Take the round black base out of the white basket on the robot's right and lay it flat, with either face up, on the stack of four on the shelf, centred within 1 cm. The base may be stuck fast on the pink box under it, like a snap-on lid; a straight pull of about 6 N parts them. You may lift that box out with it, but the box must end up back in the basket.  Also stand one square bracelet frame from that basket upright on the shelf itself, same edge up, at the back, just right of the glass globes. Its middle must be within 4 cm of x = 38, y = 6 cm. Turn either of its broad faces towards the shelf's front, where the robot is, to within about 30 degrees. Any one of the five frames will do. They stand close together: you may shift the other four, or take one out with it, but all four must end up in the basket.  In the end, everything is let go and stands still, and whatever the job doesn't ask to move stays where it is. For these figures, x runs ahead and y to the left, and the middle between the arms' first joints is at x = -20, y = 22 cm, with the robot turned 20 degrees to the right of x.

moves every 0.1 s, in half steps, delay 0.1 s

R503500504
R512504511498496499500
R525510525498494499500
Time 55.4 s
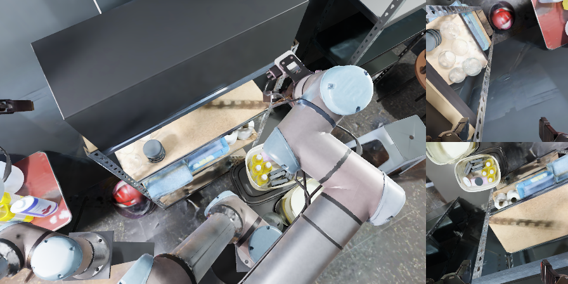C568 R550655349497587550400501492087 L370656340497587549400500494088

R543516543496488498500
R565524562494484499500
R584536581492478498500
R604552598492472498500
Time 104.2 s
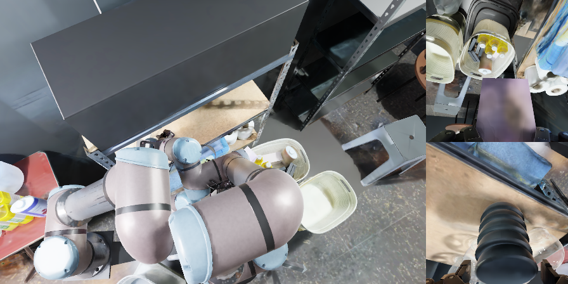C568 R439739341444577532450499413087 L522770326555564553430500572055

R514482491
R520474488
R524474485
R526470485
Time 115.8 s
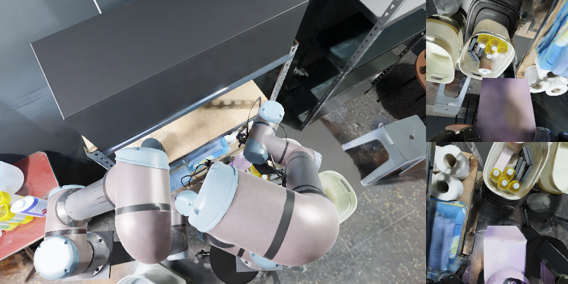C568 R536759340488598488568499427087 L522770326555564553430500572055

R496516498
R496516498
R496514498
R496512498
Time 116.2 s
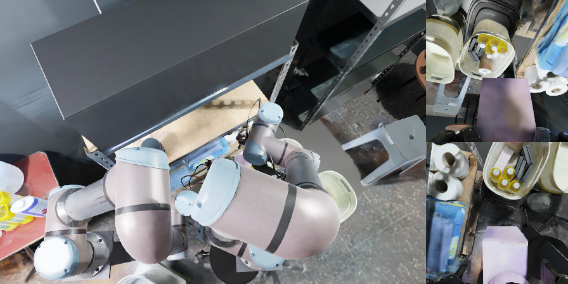C568 R536761340488598488568499427087 L522770326555564553430500572055

R496512498
R496510498
R496510498
R498506499
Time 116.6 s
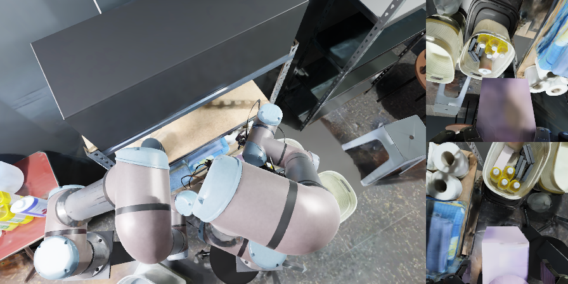C568 R536762339488598488568499427087 L522770326555564553430500572055

R498506499
R498506499
R498508499
R498508499
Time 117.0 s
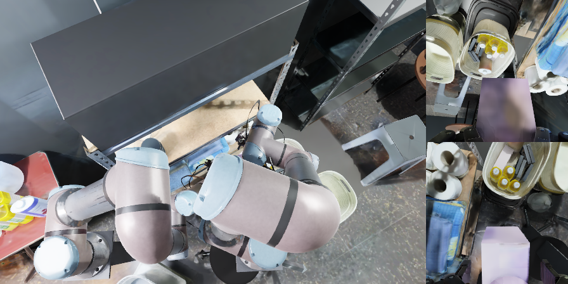C568 R536763339488598488568499427087 L522770326555564553430500572055

R498508499
R498506499
R498506499
R498506499
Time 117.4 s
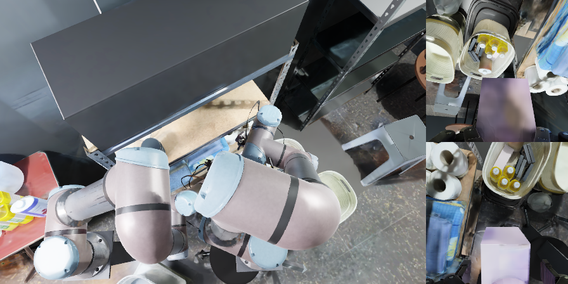C568 R536764339488598488568499427087 L522770326555564553430500572055

R498508499
R498506499
R498504499500502500460
R498502499500502500460
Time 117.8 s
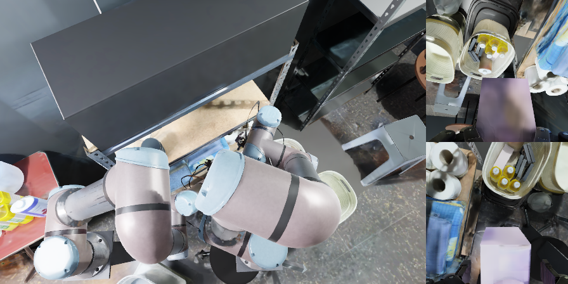C568 R536765339488598488568499427087 L522770326555564553430500572055

R498500499500502500460
hold
R497500501502500501460
R499500502502500501460
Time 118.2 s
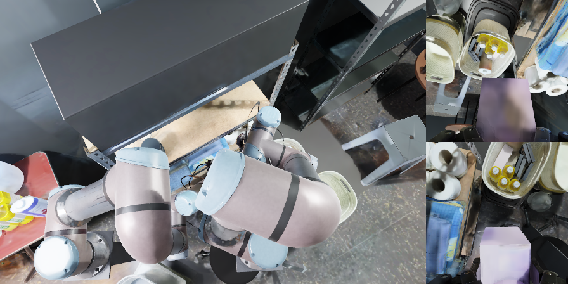C568 R536765339488599488568500426054 L522770326555565553430500572055

R500500500500500500460
R500500500500500500460
R500500500500500500460
hold
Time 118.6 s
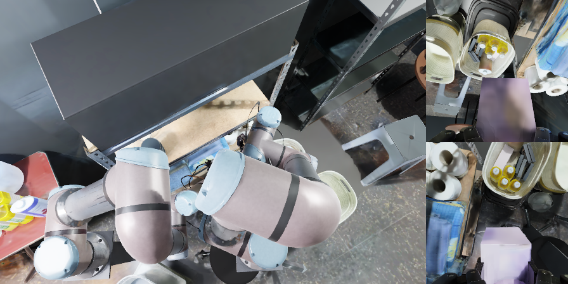C568 R536765339488599488568500426054 L522770326555564553430500572055

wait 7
L500500500500500500533
L500500500500500500533
L500500500500500500533
L500500500500500500533
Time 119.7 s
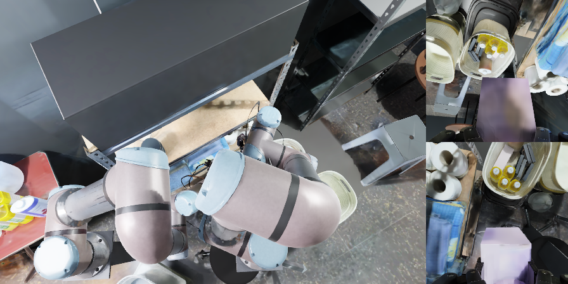C568 R535765339487599488568500426054 L522770326555564553430500572061

L500502500500500500527
L500502500500500500511
hold
hold
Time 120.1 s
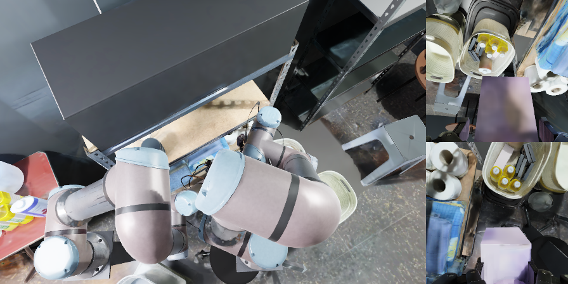C568 R535765339488599488568500426054 L522770326555564553430500572088

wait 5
L492492494
L486484488
L479476480
L476468476
L475466475
L474466473
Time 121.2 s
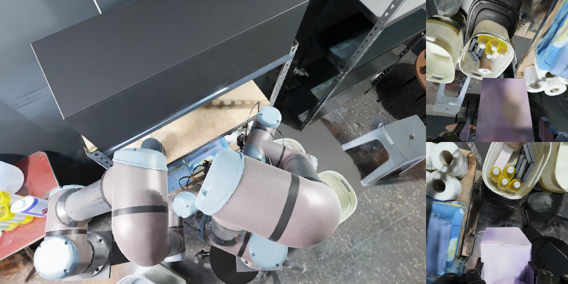C568 R536765339488599488568500426054 L520768325555564553430500572088

L474466473
L473466474
R506500497 L473466474
R515500492 L473466474
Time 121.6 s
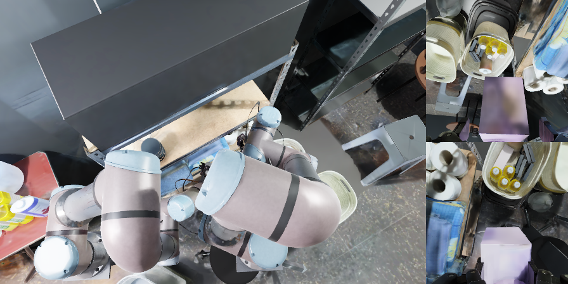C568 R536765339488599488568500426054 L517764321555564553430500572088

R524500490 L473466474
R530500486 L472466472
R533500486 L472466472
R534500484 L473468474
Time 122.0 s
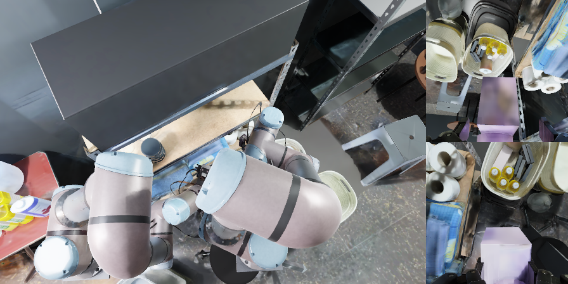C568 R538765338488599488568500426054 L514760318555564553430500572088

R531500485 L475470475
R530500486 L475472478
R527500487 L479474480
R525500486 L483480484
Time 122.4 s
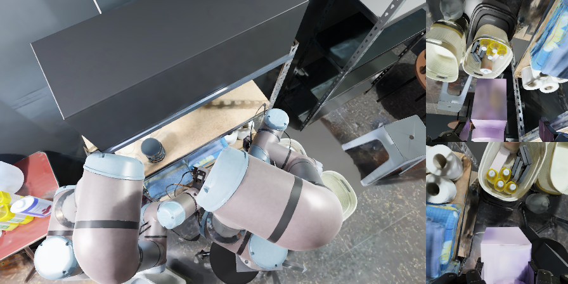C568 R542765337488599488568500426054 L511757315555564553430500572088

R524500488 L490486490
R524500488 L494492494
R523500487 L497496496
R522500489
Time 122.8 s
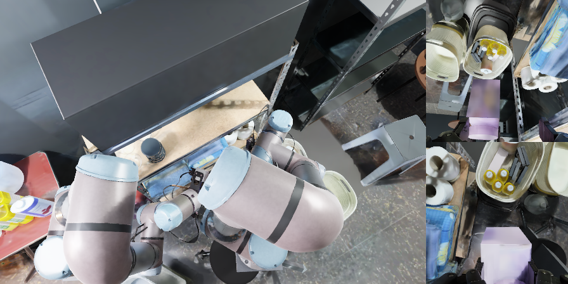C568 R545765335488599488568500426054 L509755314555564553430500572088

R519498490
R518498491
R516498491
R515500492
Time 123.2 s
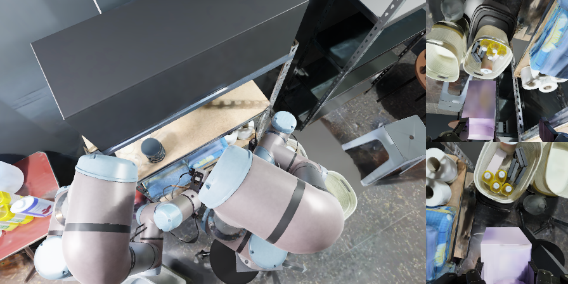C568 R547765334488599488568500426054 L509755314555564553430500572088

R514500491
R511500492
R510500494
R510500494
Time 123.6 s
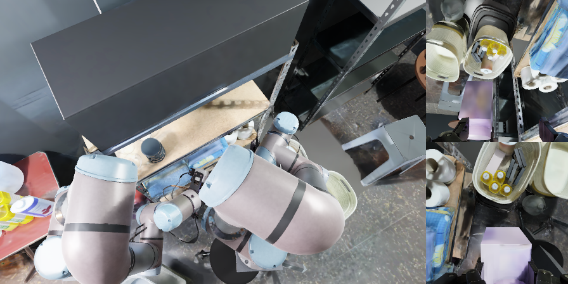C568 R549765334488599488568500426054 L509755314555564553430500572088

R510500494
R507500495
R507500495
R507500495
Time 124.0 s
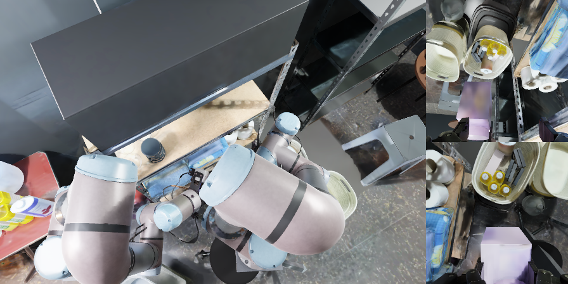C568 R550765333488599488568500426054 L509755314555564553430500572088

R507500495
R507500495
R507500495
R507500495
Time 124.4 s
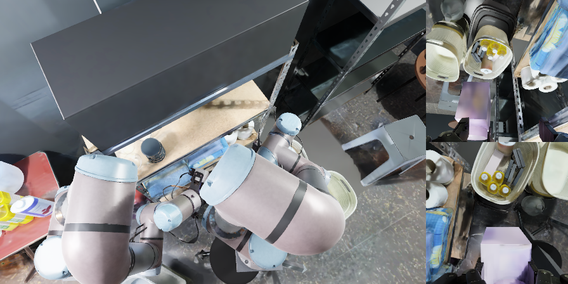C568 R551765333487599488568500426054 L509755314555564553430500572088

R507500495
R507500495
R505500496
R504500497
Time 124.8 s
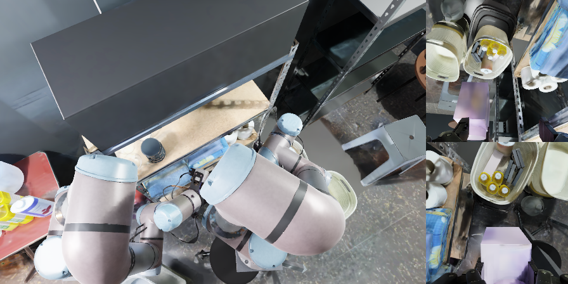C568 R551765333487599488568500426054 L509755314555564553430500572088

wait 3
R504500505
R516506522499502502490
R535514550501508503490
R559528586500514504490
R584548619500520504490
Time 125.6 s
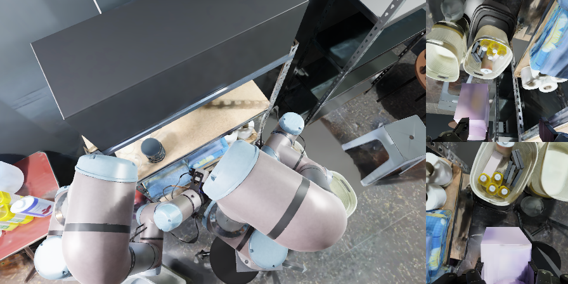C568 R554766336487598488567500425054 L509755314555564553430500572088

R607572648502524505490
R627602667501530507490
R642636680501534507490
R611616641500526504490
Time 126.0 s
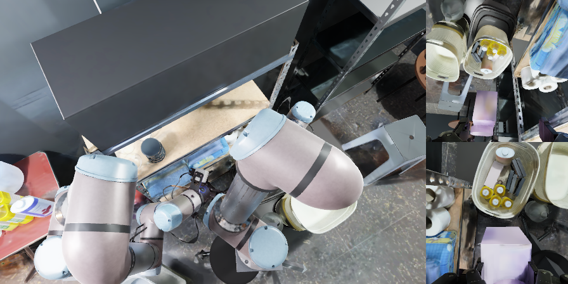C568 R565773351484598490560502420054 L509755314555564553430500572088

R617644642499528506490
R620674636501530507490
R595646607500524504490
R601680608501528507490
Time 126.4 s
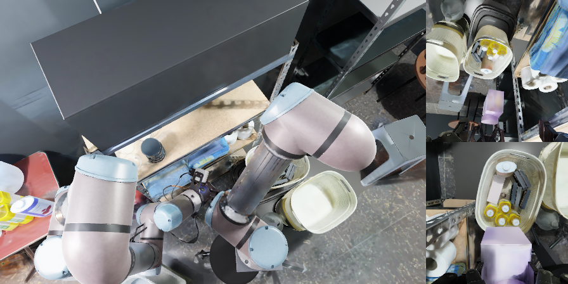C568 R580790368480598492550503413054 L509755314555564553430500572088

R600708601501530507490
R579672578499524506490
R579700574499526506490
R574716562499528506490
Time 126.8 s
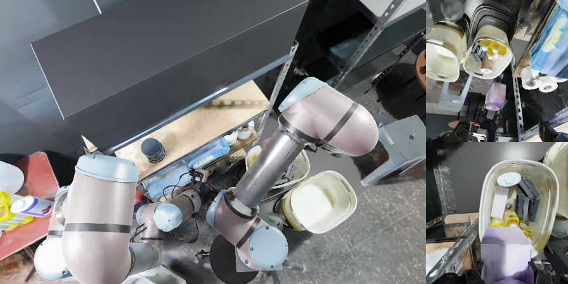C568 R592811380477597494540504408054 L509755314555564553430500572088

R569736553499530506490
R552690539500524504490
R542686527500522504490
R532670517500520504490
